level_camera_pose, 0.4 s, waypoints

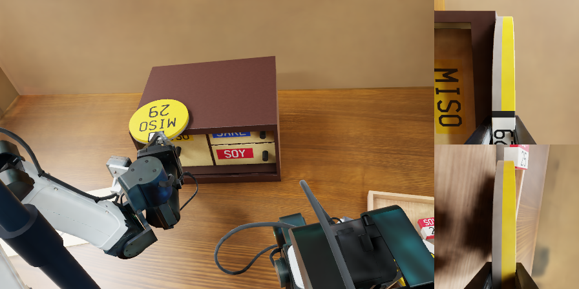R 198 639 284, 90 38 20, 38 -92 6, 12. L -201 508 537, -14 0 99, -1 -100 0, 12. Camera 700, -12 71 70, 99 16 0
R549660321590538520538408506012 L450627384486500599499400500012

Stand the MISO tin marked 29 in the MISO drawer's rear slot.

R549660321590539520538408506052 L450623384486500599500400500000
